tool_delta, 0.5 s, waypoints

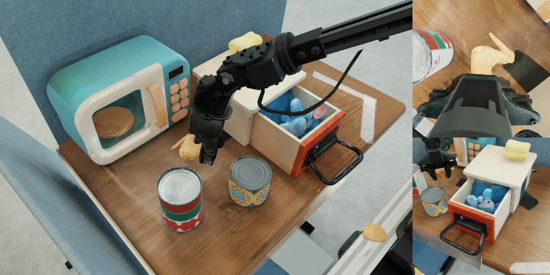R 4 399 327, -14 99 -3, 5 4 100, 27. Camera 457, 0 75 67, 100 0 0

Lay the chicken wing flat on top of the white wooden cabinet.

R476551413492501560497
